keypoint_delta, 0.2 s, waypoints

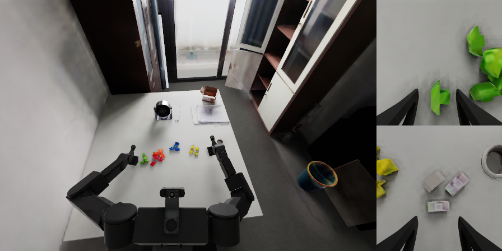R 197 1088 637, -11 90 42, 96 0 27, 50. L -404 1135 573, 6 94 34, 98 1 -19, 47. Camera 1158, 1 77 63, 100 -1 0

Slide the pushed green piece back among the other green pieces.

R500500500496500499505500501 L502504498506500497497501500
